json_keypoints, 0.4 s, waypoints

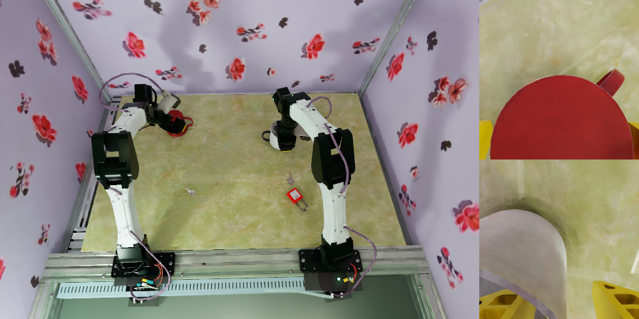R 431 -185 58, 4 1 -100, -99 -10 -4, 40. L 553 252 65, 49 -39 -78, -62 -78 0, 94. Camera -162 -8 947, 51 -1 -86, -2 -100 0
{"right": {"points": [425.8, -186.0, 178.0, 460.5, -182.1, 59.4, 401.0, -188.0, 56.9]}, "left": {"points": [493.6, 298.7, 157.9, 517.3, 207.0, 64.8, 588.0, 296.2, 64.4]}}

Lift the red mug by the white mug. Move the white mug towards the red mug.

{"right": {"points": [426.0, -186.3, 180.9, 462.5, -182.8, 62.8, 402.8, -188.5, 59.4]}, "left": {"points": [492.4, 299.1, 157.0, 516.8, 207.8, 63.6, 586.8, 297.5, 63.5]}}
